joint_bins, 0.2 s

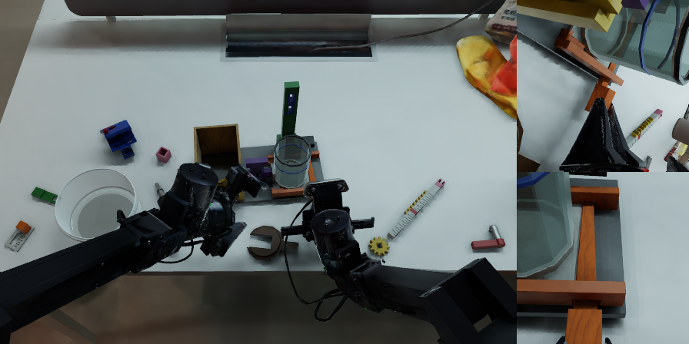R joints 33 107 44 32 22 13, 416 -97 29, 85 14 -51, 16 -99 -1, 17. L joints -33 94 57 -2 10 -85, 366 33 111, 52 -56 -64, 50 -40 77, 88. Camera -4 -5 852, 51 4 -86, 6 -100 0

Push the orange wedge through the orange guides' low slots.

127 131 132 127 127 127 0 128 128 128 128 128 128 254
